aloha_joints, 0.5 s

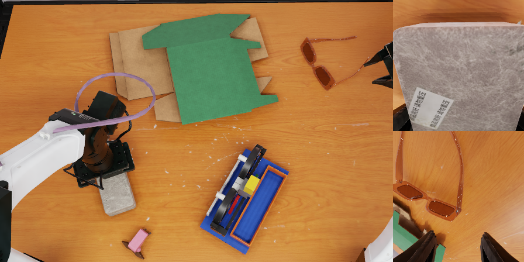R joints -21 129 115 -70 -28 38, 460 -393 100, 25 41 -88, -78 -45 -43, 41. L joints -21 95 54 -49 0 -41, 249 207 18, 0 0 -100, 34 -94 0, 76. Camera -7 -6 850, 40 2 -92, 0 -100 -2
[-0.368, 1.657, 0.939, -0.847, 0.000, -0.717, 0.81, -0.367, 2.254, 2.013, -1.223, -0.485, 0.656, 0.44]

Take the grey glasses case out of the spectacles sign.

[-0.369, 1.630, 1.002, -0.934, 0.009, -0.721, 0.81, -0.367, 2.254, 2.013, -1.223, -0.485, 0.656, 0.43]
